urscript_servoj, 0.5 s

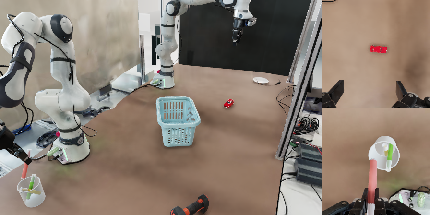R joints -60 -31 -22 -154 1 109 16, 84 -807 224, 15 31 -94, -99 8 -13, 14. L joints -4 2 -4 -90 0 92 -5, 566 463 458, 2 -1 -100, -3 -100 1, 88. Camera 882 -1126 857, -43 75 -50, 87 49 0
servoj([-1.0497, -0.5497, -0.3888, -2.6824, 0.0173, 1.8938, 0.2747]) # right
rq_move(213) # right
servoj([-0.0708, 0.0286, -0.0652, -1.5699, 0.0027, 1.6110, -0.0817]) # left
rq_move(0) # left

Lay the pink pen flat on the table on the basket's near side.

servoj([-1.0644, -0.5536, -0.3742, -2.6772, -0.0045, 1.8773, 0.2998]) # right
rq_move(255) # right
